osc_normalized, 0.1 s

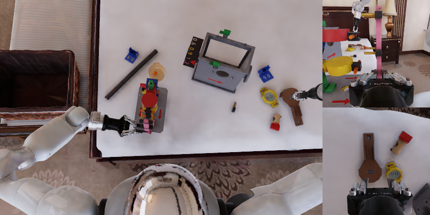R 487 -615 101, 27 7 -96, -19 98 2, 51. L 327 56 104, -12 -96 -26, -99 12 0, 12. Camera 51 11 1278, 31 -1 -95, 0 -100 1

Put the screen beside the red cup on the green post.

[-0.023, -0.022, -0.023, -0.006, 0.014, 0.004, 0.00, 0.000, 0.000, 0.000, 0.000, 0.000, 0.000, 1.00]
